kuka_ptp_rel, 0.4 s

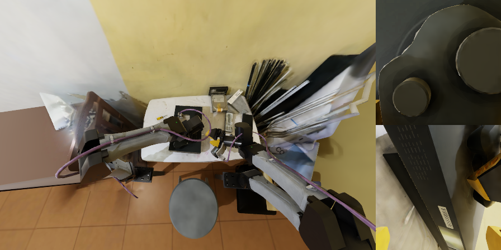R joints 17 65 20 -1 -47 -118, 209 -120 289, 24 84 -49, 28 42 86, 77. L joints -58 102 76 -54 -19 -55, 238 31 295, 37 2 -93, -2 -100 -3, 92. Camera 27 -24 874, 41 5 -91, 6 -100 -3

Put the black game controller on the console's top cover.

R: PTP_REL {A1 0.00, A2 0.00, A3 -0.04, A4 0.03, A5 0.08, A6 0.10}
R: GRIP(75.8)
L: PTP_REL {A1 -1.07, A2 -1.94, A3 6.79, A4 -8.88, A5 -0.33, A6 -1.29}
L: GRIP(93.0)
